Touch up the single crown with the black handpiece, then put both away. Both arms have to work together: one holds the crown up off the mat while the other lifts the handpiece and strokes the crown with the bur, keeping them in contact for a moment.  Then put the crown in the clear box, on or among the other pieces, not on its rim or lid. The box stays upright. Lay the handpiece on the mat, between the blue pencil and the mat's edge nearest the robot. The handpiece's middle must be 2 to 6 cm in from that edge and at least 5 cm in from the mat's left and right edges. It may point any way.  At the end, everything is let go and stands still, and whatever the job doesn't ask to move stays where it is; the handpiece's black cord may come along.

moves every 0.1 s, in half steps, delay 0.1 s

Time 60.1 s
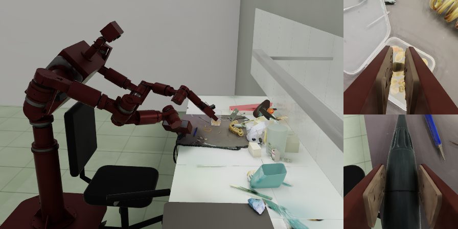C520 R515694707526571565593499463027e444632611 L567691759567570522531500405008e458646781

R500504500 L500504500
L500504500
R500504500 L500504498
R500504500 L500506500
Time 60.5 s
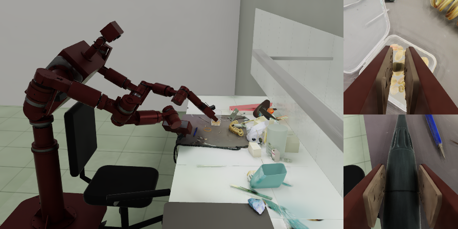C520 R515694707526571565593499463027e444632612 L567692759567570522531500405008e458647781

R500504500 L500504500
L500504500
R500506500
R500506500
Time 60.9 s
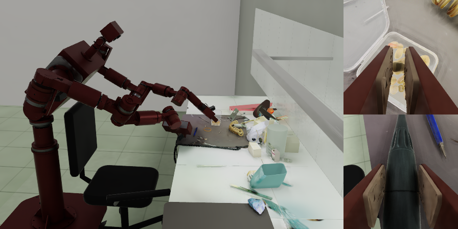C520 R514695707526571565593499463027e443632612 L567693759567571522531500405008e458647781

R500506500
R500506500
R500504500 Le505494507
R500506498 Le505494509
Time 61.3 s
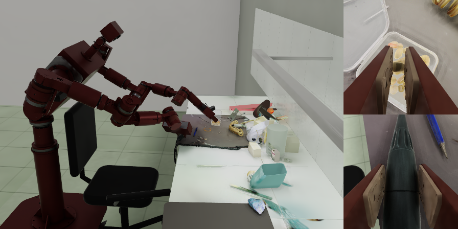C520 R515695708526571566593500463027e443632612 L567693759568570522531500405008e458647781

R500500500
R500500500
hold
hold
R500502500500500500517 L500500500500500500514
